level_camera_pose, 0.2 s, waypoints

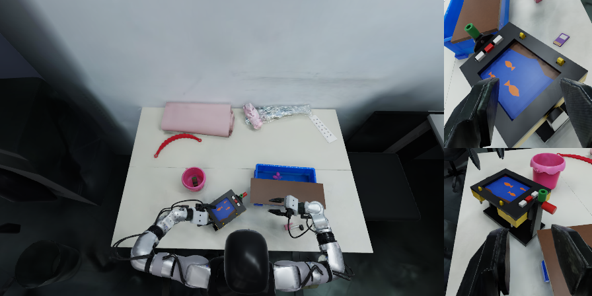R 194 949 229, -92 34 17, 18 0 98, 37. L -47 988 204, 86 50 12, -7 36 -93, 53. Camera 1146, -1 88 47, 100 1 0
R548737307408534517518500598037 L488747301586550512493536407053

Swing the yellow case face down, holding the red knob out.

R548737307408534517518500598038 L485747301589543513505521402054
